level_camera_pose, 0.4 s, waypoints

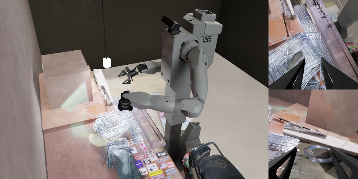R -117 1178 1880, -87 37 -32, -43 -27 86, 89. L -59 1125 1396, 0 85 53, 100 3 -5, 43. Camera 1318, 0 56 83, 100 0 0
R471794720413537468457473586089 L485781599500585553600503495043

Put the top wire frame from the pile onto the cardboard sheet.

L491786589503585552599503490044
